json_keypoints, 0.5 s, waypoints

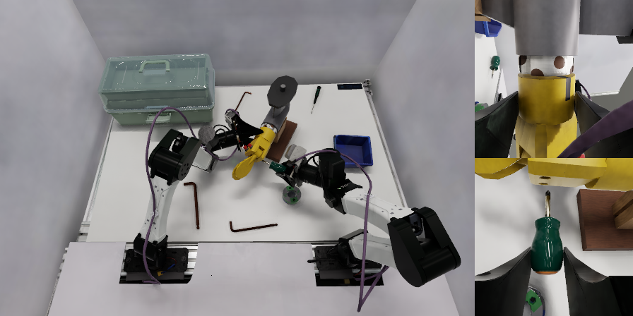R 270 -105 109, 51 80 -32, 86 -49 14, 34. L 376 -44 147, 20 -97 15, 11 18 98, 62. Camera -167 25 946, 50 2 -87, -1 -100 -2
{"right": {"points": [208.9, -201.0, 147.6, 246.9, -92.1, 105.1, 292.9, -118.4, 112.6]}, "left": {"points": [350.9, 72.3, 128.5, 380.2, -36.2, 187.3, 370.8, -51.1, 107.0]}}

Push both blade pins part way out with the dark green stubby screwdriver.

{"right": {"points": [198.0, -205.9, 132.0, 248.1, -108.3, 82.5, 265.3, -118.4, 84.0]}, "left": {"points": [349.5, 72.7, 130.4, 378.9, -35.9, 187.5, 370.1, -50.4, 112.1]}}
